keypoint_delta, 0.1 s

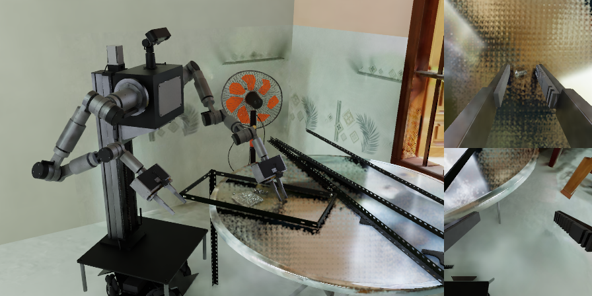R -164 743 1412, 73 63 -28, -33 -3 -94, 92. L 259 830 1659, 41 81 -41, -71 0 -70, 32. Camera 845, 0 34 94, 100 0 0

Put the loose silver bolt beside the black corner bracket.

R500498498501499501501499501 L501501501519500519481500481
